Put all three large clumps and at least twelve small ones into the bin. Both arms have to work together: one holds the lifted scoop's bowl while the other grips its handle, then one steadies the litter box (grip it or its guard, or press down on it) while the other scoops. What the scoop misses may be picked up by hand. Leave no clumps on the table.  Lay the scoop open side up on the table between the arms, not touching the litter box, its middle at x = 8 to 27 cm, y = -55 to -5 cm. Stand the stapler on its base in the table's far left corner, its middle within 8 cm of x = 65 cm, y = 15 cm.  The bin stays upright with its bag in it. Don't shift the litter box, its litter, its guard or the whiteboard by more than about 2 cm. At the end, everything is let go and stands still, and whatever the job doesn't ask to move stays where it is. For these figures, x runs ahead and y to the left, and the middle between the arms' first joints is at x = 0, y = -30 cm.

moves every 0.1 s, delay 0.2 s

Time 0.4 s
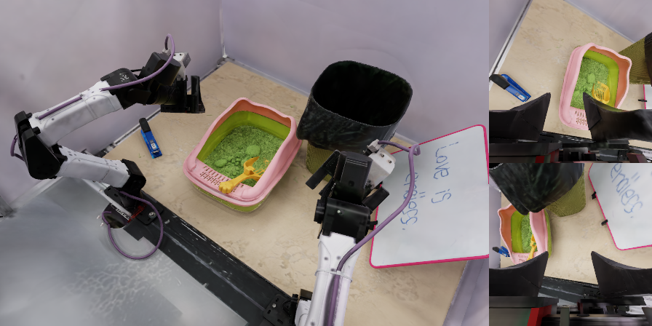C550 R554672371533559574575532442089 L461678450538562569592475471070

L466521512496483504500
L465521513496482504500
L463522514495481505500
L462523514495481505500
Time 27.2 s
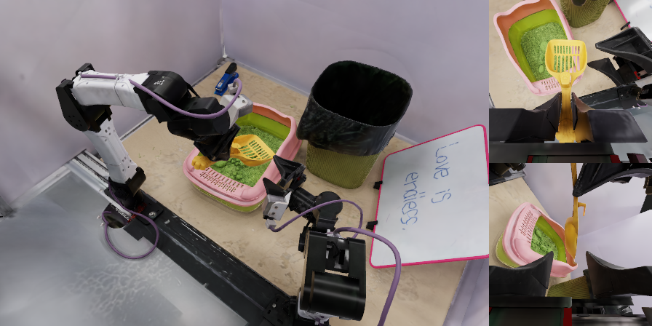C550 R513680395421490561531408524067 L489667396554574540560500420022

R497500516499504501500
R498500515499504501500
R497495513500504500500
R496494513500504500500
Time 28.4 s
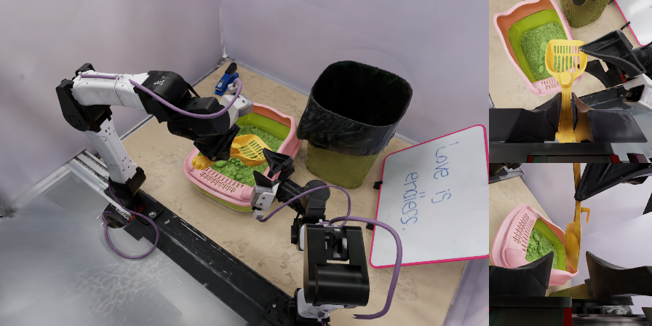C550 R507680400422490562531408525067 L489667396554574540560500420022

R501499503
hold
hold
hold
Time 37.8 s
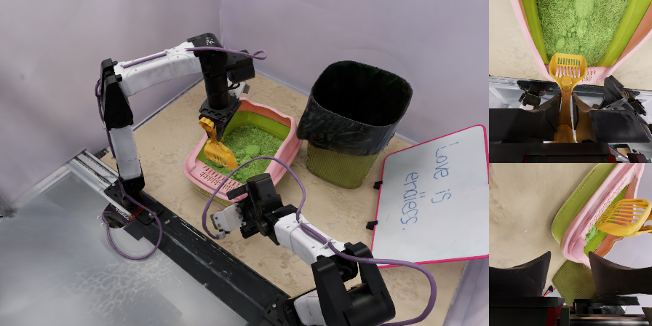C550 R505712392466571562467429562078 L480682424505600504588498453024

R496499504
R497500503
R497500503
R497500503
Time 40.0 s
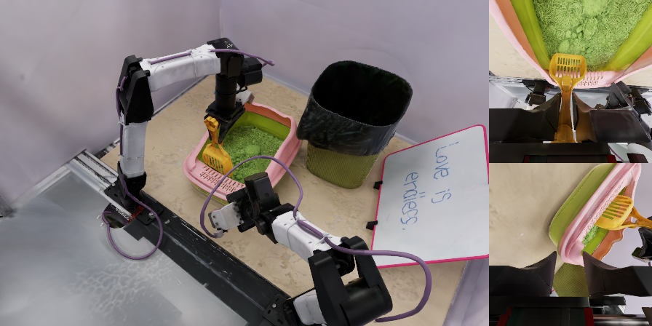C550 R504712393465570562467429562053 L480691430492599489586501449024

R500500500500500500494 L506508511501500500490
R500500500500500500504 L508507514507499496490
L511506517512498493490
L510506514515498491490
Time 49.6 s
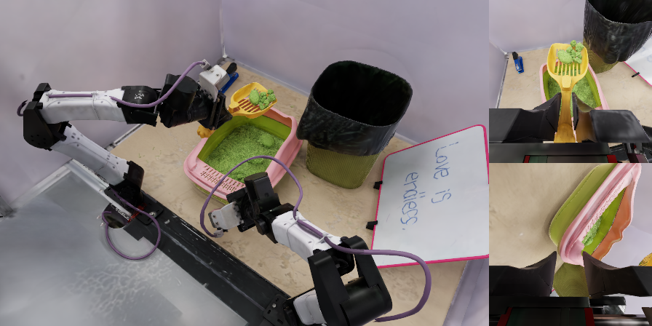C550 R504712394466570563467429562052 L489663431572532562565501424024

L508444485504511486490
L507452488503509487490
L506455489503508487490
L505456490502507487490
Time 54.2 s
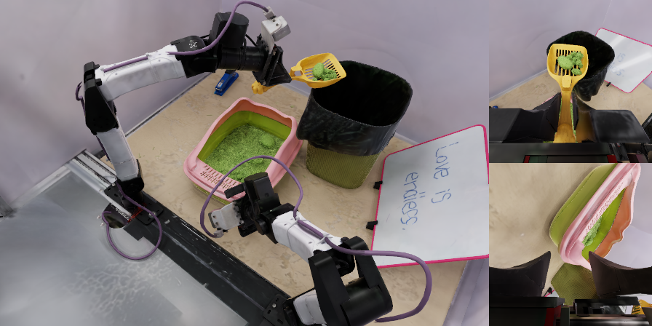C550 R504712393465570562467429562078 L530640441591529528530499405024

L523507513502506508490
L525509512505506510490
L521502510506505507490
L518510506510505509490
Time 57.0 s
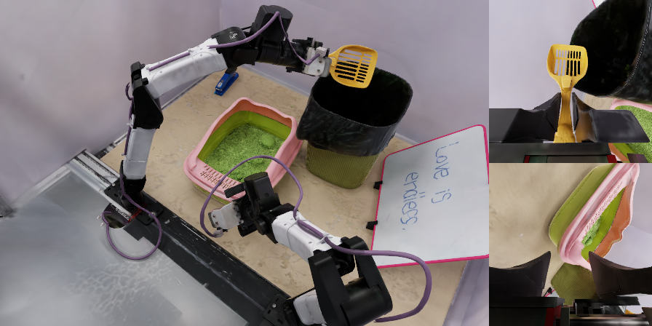C550 R504711393465570563467428562078 L551637448591533523488577438024

R502496495 L496509495451485489490
R507488488 L491499495464491489490
R511480480 L485492497471493488490
R514472479502499502500 L471488496475491489490
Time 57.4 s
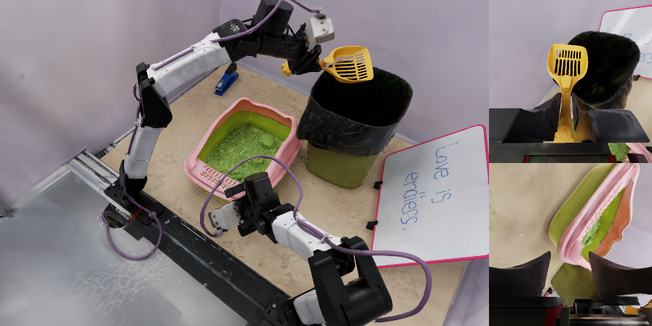C550 R504711393465570563467428562078 L550640450590536524513530406024

R514471481502497505500 L459479494478490489490
R511484487500497504500 L467474492485492490490
R506490495499495506500 L466478489489493493490
R499491501501493509500 L466490488491493498490
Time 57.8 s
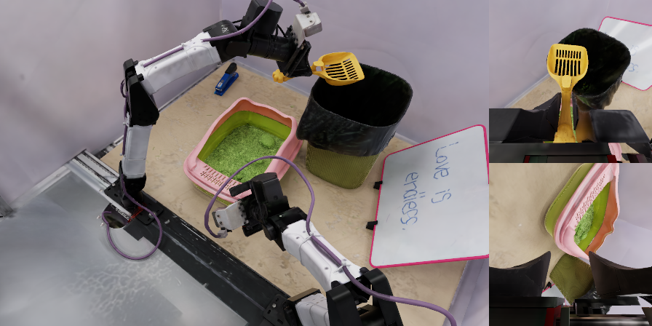C550 R508702389464565567471424558078 L542641449590537524523508403024

R497486506503492512500 L460507487491492504490
R495485506504493511500 L467508489492493505490
R492480508507491512500 L463507488493493506490
R491478510509490514500 L461508485493493507490
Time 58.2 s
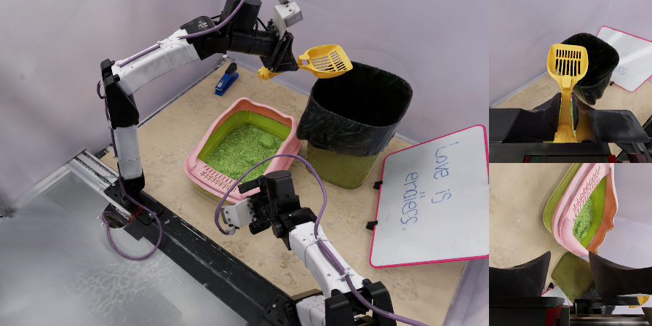C550 R511700390459562567476422558078 L532636446590535527528502404024

R493475514510491516500 L454513481493493509490
R493479511509491513500 L461512484494494508490
R491481510508491514500 L460513485494492508490
R491481510508490515500 L459517485493491509490
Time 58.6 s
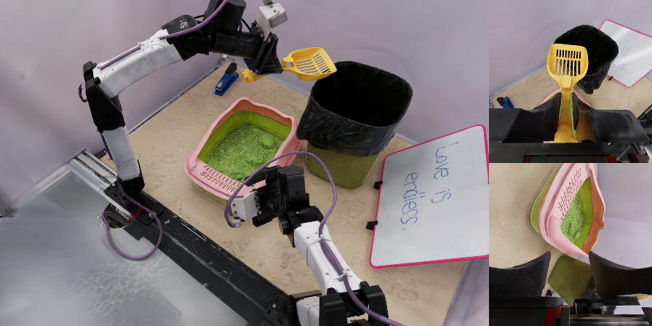C550 R512695394450552569484416552078 L521635442587539531533501406024

R493479512509491517500 L455523483493490511490
R493484508507492514500 L465520488493491510490
R492482507507492514500 L465523487493489510490
R492480507508491515500 L466529487493488511490
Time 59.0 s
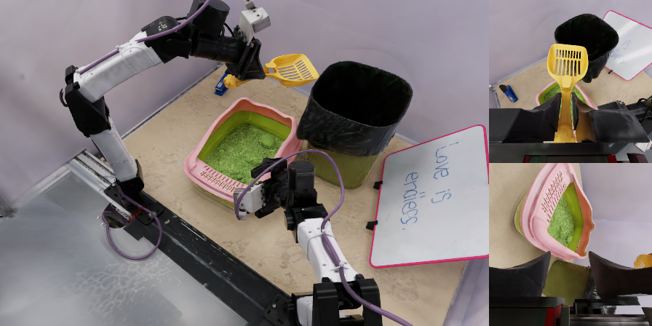C550 R512691398442541571493411545078 L510636436584543534537501407024

R495478510509491517500 L461538483492487514490
R495483507507492514500 L467532488493488512490
R494481507507492514500 L466530489493487512490
R493478507508492515500 L465532488493486512490
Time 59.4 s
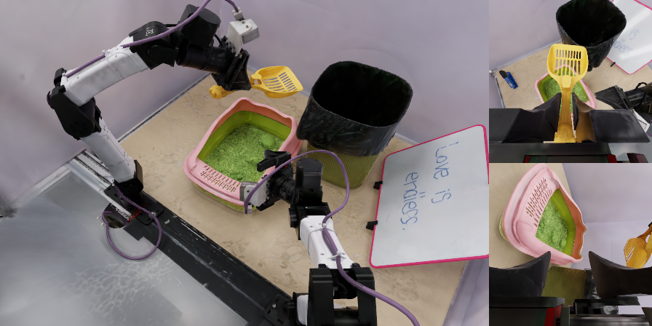C550 R512687402435528571503408539078 L501641431578551537543500410024

R496477509509492516500 L461539483493486514490
R497482506507493513500 L465534487494487513490
R496478507508493514500 L465532488494486512490
R496474508509492515500 L464532487493485512490
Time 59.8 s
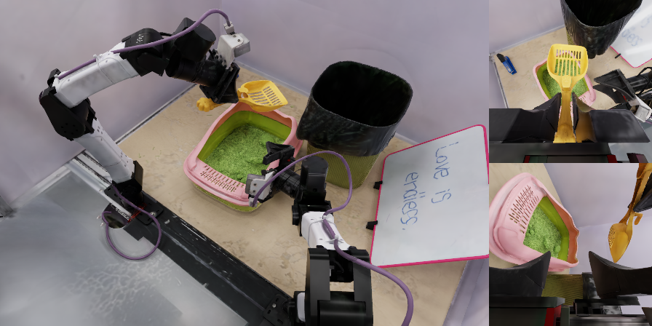C550 R512683406430515569513407534078 L493647426571558540549500413024

R496476509509493515500 L464534484493486512490
R490477515508494514500 L470530484492488510490
R482473517509494512500 L476524488493489507490
R482474514508495508500 L483518494495491505490
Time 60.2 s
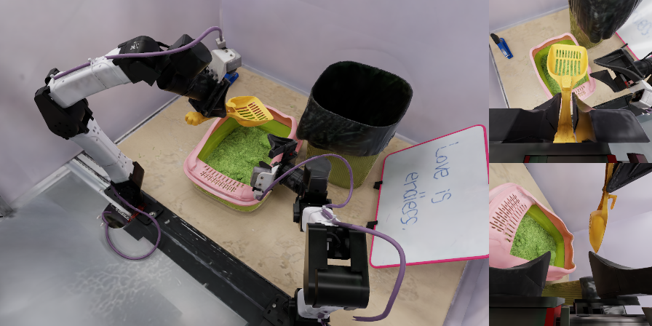C550 R511679411426501567525408529078 L486653420563565542555499417024

R480473514507497505500 L487515498497492505490
R482475513506498503500 L489512502499493505490
R483481515504500502500 L491511503500494505490
R486489516 L491510503500495505490
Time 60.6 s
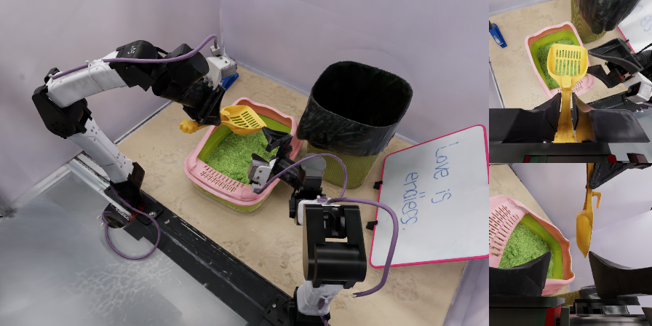C550 R506676415423493563530408527078 L483656416561568541559496419024

R490492514 L491510504500496506490
R493492511 L492509503500497505490
R494492511 L495507502500498504490
R494494510 L498505502
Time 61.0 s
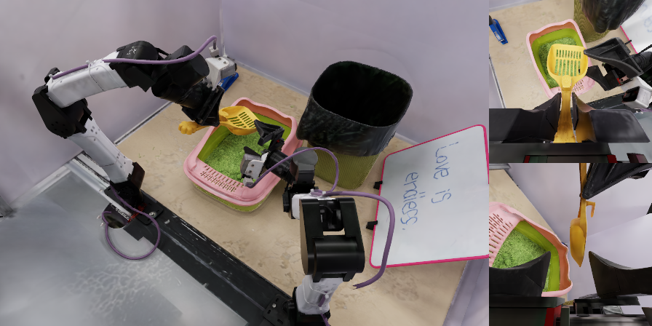C550 R502673418422491562531408525078 L481657417558569542561496421024

R493495511 L499502501
R493497511
R495497509
R497497507 L502500500
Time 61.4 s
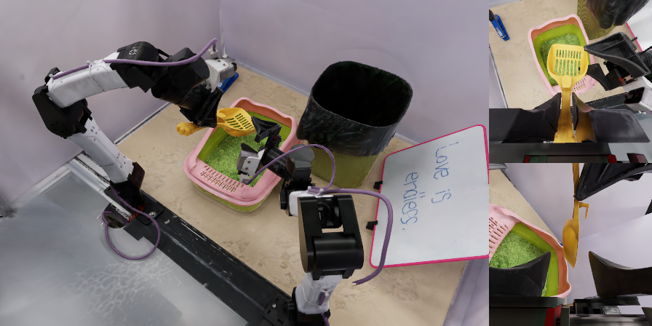C550 R500672420422490562532408524078 L480659417556571543563498422024

R499497506 L502500500
R499497505
R499497505
R499497505
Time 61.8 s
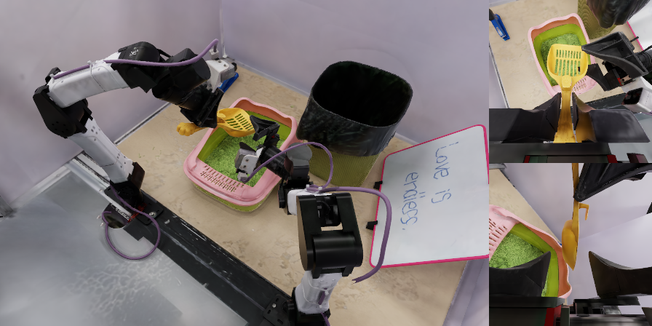C550 R499672421423490563532408525078 L480659417555571543563498422024

R499497504
R499499502
hold
hold
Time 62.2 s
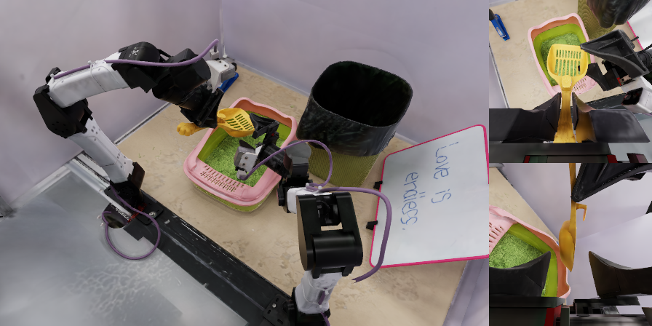C550 R499671422423490563532408524078 L480659417555571543563498422024

hold
hold
hold
R499499500501499502494
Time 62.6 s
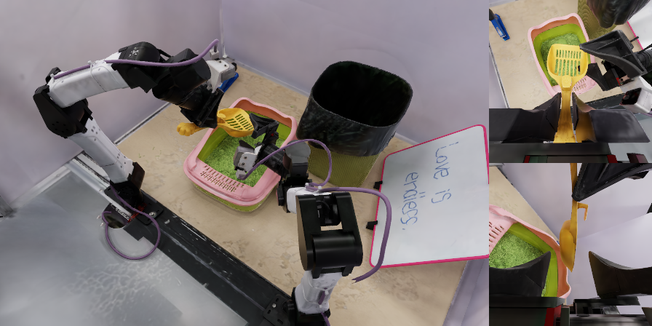C550 R499672422423490564532408524078 L480659417555571543563498422024

R498500500500499503494
R498500500500499503488
R498498499501499503488
R499495498501499503488
R500496498501500502488
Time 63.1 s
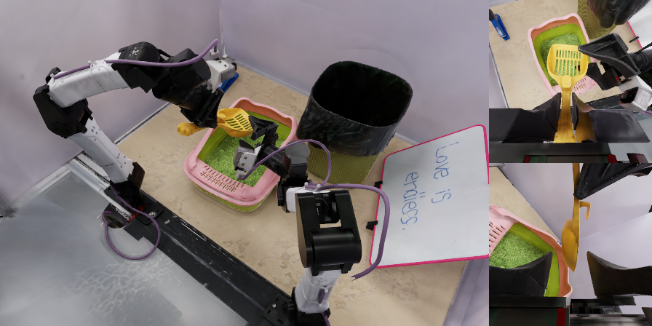C550 R498673423423490563532409525068 L480659417555571543563498422024

R500497498501500502488
R500498498500500502488
R500498498500500502488
R500500498500500501488
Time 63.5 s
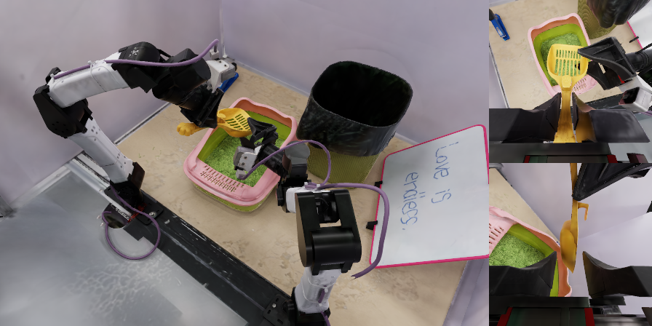C550 R498672423423489563533409524051 L480659417555571543563498422024

R500502499499500500488
R500502499500500500488
R500502499500500500488
R500501499500500500488 L498501500
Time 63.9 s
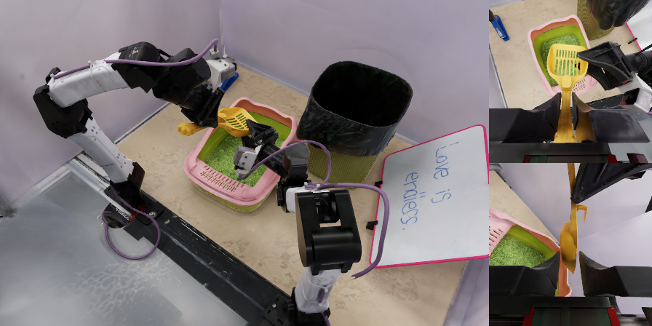C550 R498671422423488563534409524034 L481659417556571543563498422024

R500499499501500500488 L498501500
R500499499501500500494 L498501500
R500500499501500500494 L498501499
R500499499501500500494 L498501499
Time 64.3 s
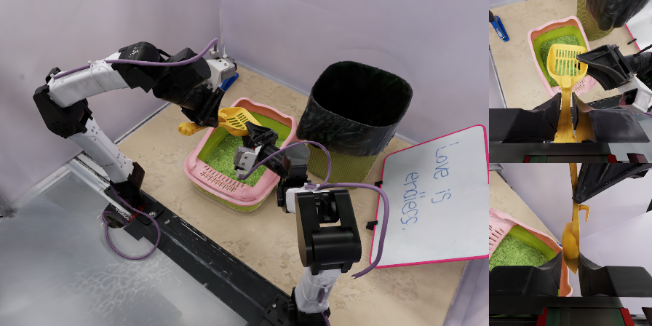C550 R498672422423488563534409525028 L481658417556570543563497422024

R500499500500500500504 L498501500
L498501500
hold
hold
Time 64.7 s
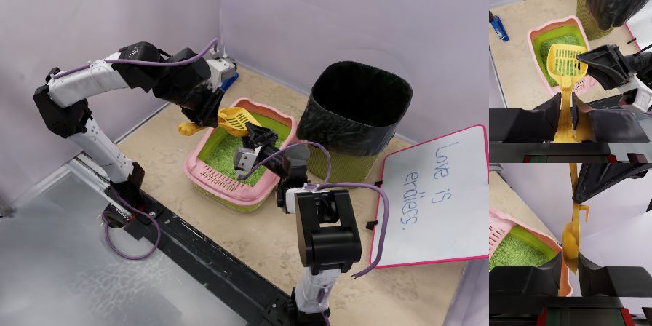C550 R498672422423488563535409525028 L481658417556571543563498422024

L498501500500500501523
L498501500500500501523
L499501500500500501521
hold
L502498501
L502498501
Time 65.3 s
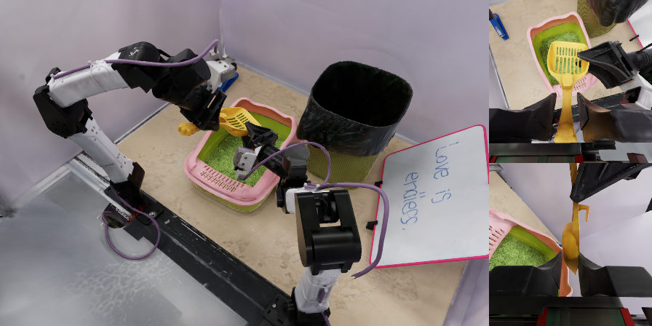C550 R498672422423488563535409524028 L480659417555572542562498422045

L502498501
L502498500503500497500
L502498500504500495500
L500498499509501490500
L498499499514502486500
L497499500516502484500
L500495502517500483500
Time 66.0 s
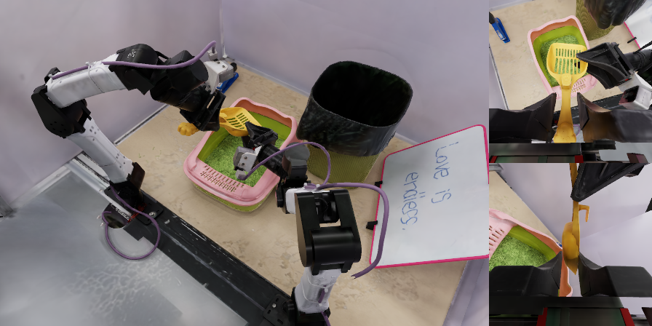C550 R498672422423488563535409524028 L480659416559568544561499421045

L504494505513498487500
L506496506509497492500
L506498507505496496500
R500498500 L504501505504497498500
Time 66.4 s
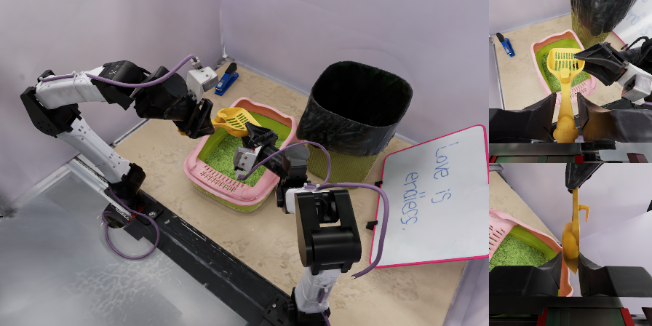C550 R498672422423488563535410525028 L478658414569554548557500418045

R500498500 L503504504503498500500
R500498500 L502505503503498500500
L502505502
L501503501
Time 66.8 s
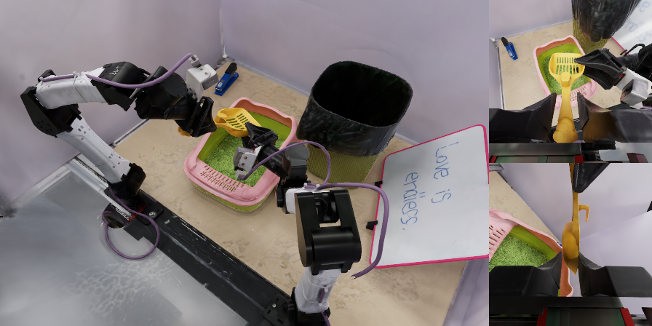C550 R498672422423488563535410525028 L479657415570551551558501419045

hold
hold
hold
hold
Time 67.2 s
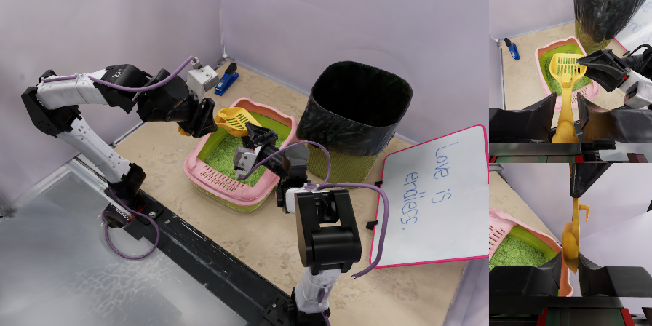C550 R498672422423488563535410525028 L479658416569550553560502420045

hold
L500501499500501501460
L500501499500501501460
L500501499500501501468
L499501501500500501478
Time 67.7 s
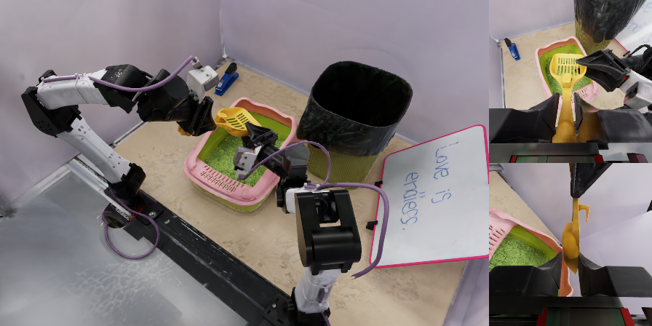C550 R498672422423488563535410525027 L479658416569550553560502420028

L499501501500500500478
L499501501500500500478
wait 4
R500499499501500500540
R500499500501500500540
R500499499501500500540
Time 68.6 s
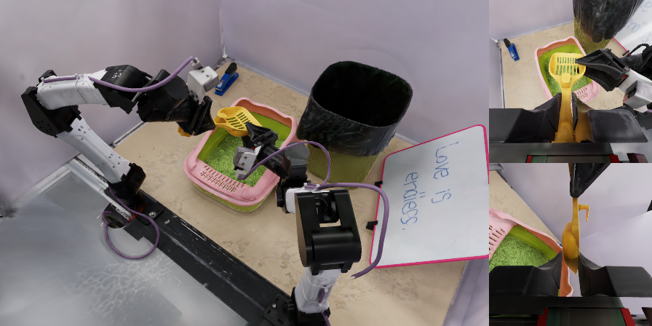C550 R498672422423488563535410525031 L479658416569550552559502419023

R500500500500500500513 L500498499
R504501497500500499509 L497497502
R508503493 L494497504
R516506485499500498500 L490498508497499501490
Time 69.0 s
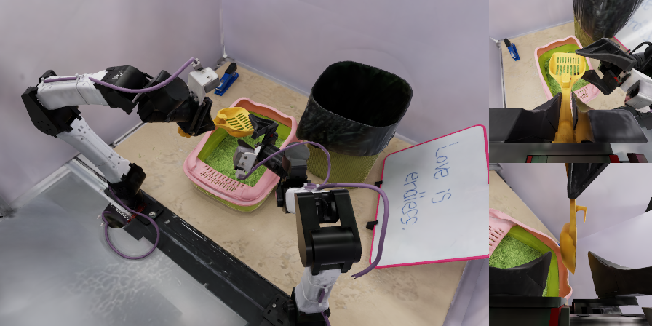C550 R498671422423488563535409524076 L479659416569550552559503419023

R523513477497500497500 L487500512495498503490
R525525470493501491500 L492507509490496508490
R520533467490502487500 L499510504486496511490
R511541465486502481500 L507512497482495512490
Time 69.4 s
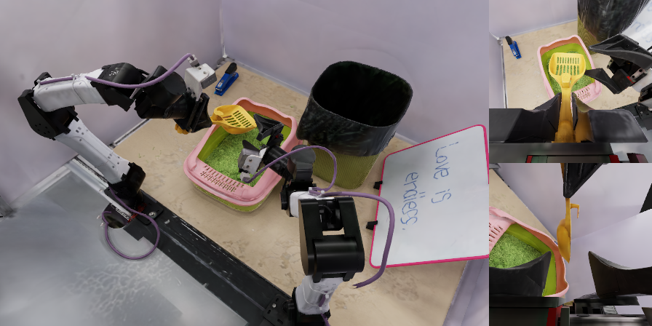C550 R503669418424487564534408521077 L477659419567552553561502421023

R508552465482503478500 L511514494479494513490
R509563466478505475500 L512518491477493514490
R510572466475507474500 L510516491476492513490
R508569476476506480500 L505509491481494508490
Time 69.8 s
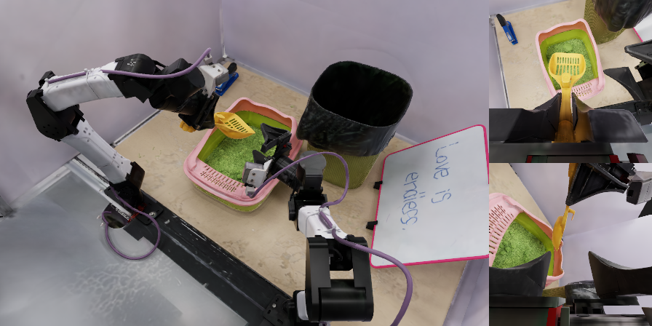C550 R507668408426499567520404520077 L479664421555568549566501425023

R507570477476506479500 L504509491481493508490
R504571475475506478500 L505510490480492509490
R501568472476507475500 L509511492478490512490
R499562470477508474500 L511515492477490514490
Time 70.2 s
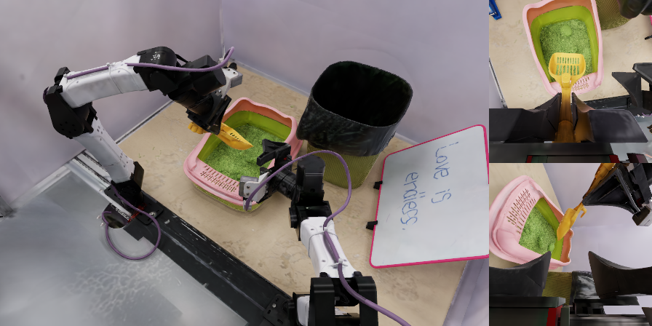C550 R509678401433521571503405531077 L481668420543581540571497430023

R501558471478509472500 L509517491476490515490
R504558473479510471500 L507516490476490514490
R506552478481510473500 L506516491477490514490
R507545483484510475500 L507517492477490514490
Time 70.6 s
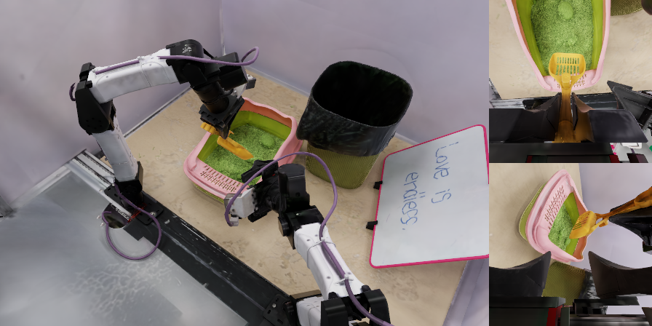C550 R506691393444546569484413546077 L486674420527593527578496437023

R506540495488509481500 L505513493481491511490
R504537503490507486500 L502509493485493508490
R504530506493506492500 L498502493489495505490
R501522508496504496500 L498496493493496502490
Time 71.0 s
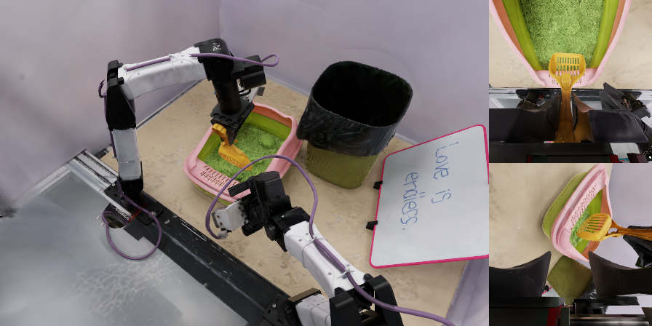C550 R505701389460565565469424557077 L490680420512599512583496445023

R497515509498502499500 L498495495495497501490
R494515509 L498496496496497501490
R494516507 L498496497496497501490
R494514506 L498497497497497501490
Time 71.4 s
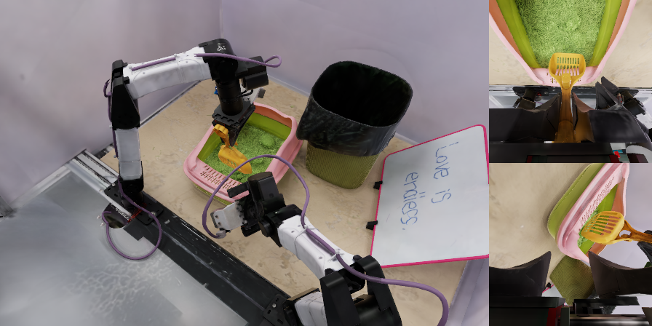C550 R506706391466569564467427560077 L490681419510599508584495446023

R494513506 L499497498497497501490
R494514506 L499499498
R494514505
R495512503
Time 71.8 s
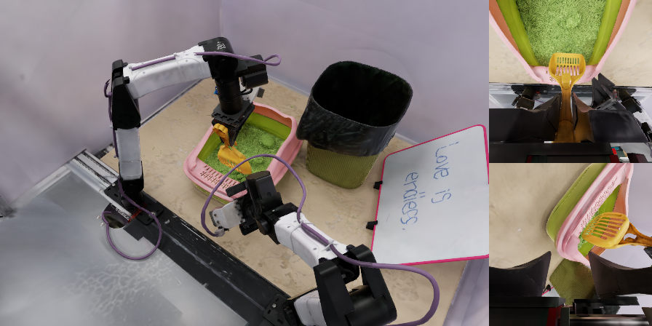C550 R505708393466569564467427560077 L489680419510599505585494448023

R496510501
R496509500
R497509499
R497510499497500500500
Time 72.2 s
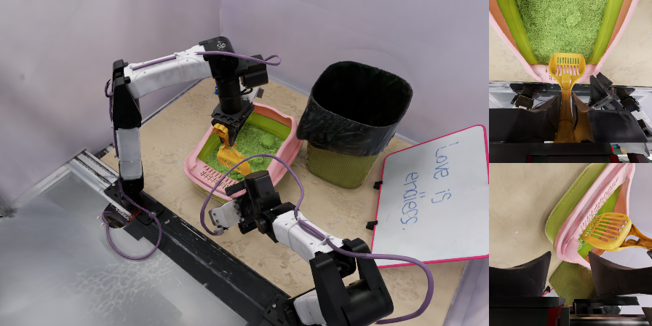C550 R504709394466568565467427560077 L489680418509599504586494449023

R497511498497500500500
R498509498
R499506498
R500504499
